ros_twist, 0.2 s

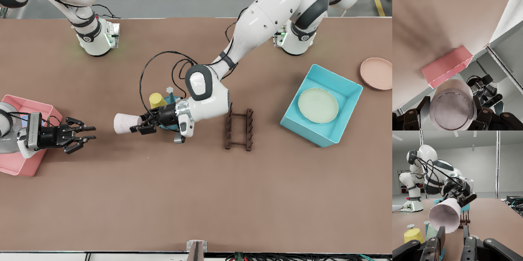R 591 -367 247, -13 99 -7, 99 13 -1, 28. L 553 -215 242, 12 -94 -31, 82 -8 57, 61. Camera 866 22 1032, -34 -2 -94, -1 100 -2

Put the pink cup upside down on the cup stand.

right_twist: {linear: {x: 0.012, y: -0.143, z: 0.016}, angular: {x: -0.42, y: -0.03, z: 0.10}}
right_gripper: {position: 0.028}
left_twist: {linear: {x: -0.057, y: 0.042, z: 0.002}, angular: {x: 0.38, y: -0.19, z: -0.22}}
left_gripper: {position: 0.021}
